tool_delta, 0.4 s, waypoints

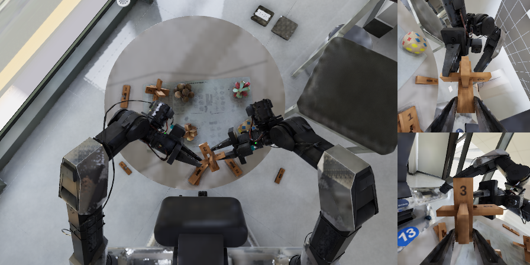R 40 596 25, -89 34 -30, -42 -34 85, 25. L -14 574 1, 86 16 -48, -5 -91 -41, 25. Camera 1161, -2 99 15, 100 2 0

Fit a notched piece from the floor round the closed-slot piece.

R502500511501499499476 L499500500500500499475
